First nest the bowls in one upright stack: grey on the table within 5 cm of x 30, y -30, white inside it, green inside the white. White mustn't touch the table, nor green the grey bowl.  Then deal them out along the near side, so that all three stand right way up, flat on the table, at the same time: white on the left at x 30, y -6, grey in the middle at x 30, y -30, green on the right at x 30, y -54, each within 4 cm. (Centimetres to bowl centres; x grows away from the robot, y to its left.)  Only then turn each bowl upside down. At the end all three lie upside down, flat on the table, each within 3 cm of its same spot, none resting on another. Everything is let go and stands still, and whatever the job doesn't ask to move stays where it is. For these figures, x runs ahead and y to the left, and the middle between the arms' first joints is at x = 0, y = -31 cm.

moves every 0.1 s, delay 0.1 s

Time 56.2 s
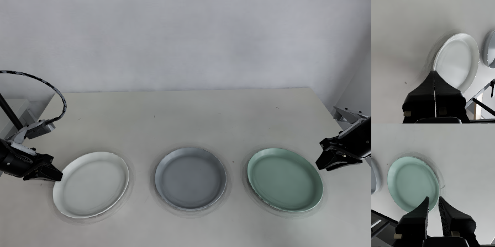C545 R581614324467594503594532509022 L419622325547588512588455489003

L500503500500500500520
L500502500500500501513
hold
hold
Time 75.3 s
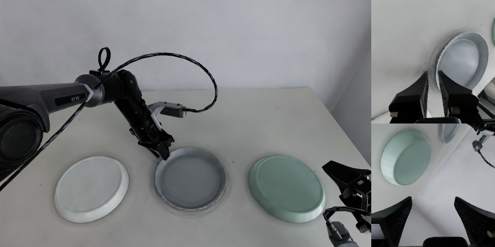C545 R569593304482535592442421519090 L483621340533594488575466443024

L505467500503502495500
L505467500503502495500
L505467499503502495500
L504471499504502495500
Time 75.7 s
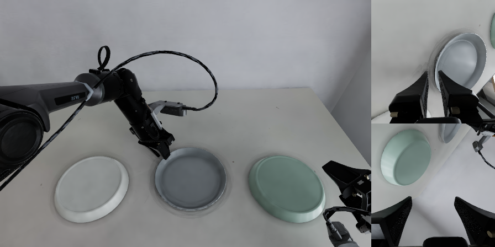C545 R569593304482535592442421519090 L484619339534593487574465443024

L503479500504502497500
L501488501502501498500
L500496501
hold
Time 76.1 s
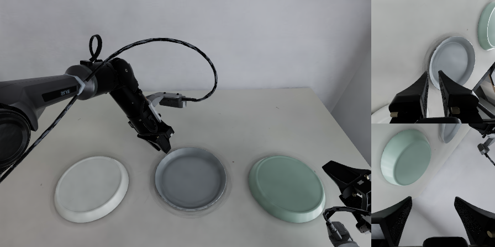C545 R569593304482535592442421519090 L484614340537592489573464441024

hold
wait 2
L501509499498500501500
L501516498497500501500
L502520497495501502500
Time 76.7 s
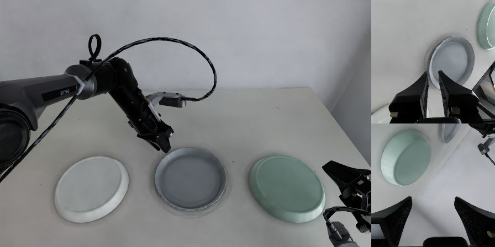C545 R569593304482535592442421519090 L484614339537592488573464441024

L502521497495501502500
L502519497496500502500
L502516497497500501500
L502514498497501501500
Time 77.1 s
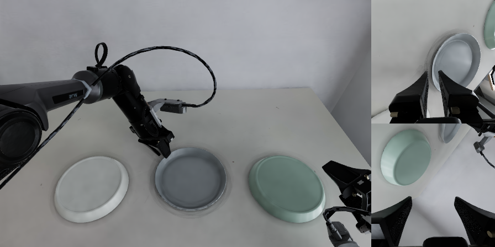C545 R569593304482535592442421519090 L484619339535592484573463443024

L503514498497501501500
L503514498497501501500
L503513498
L503510498
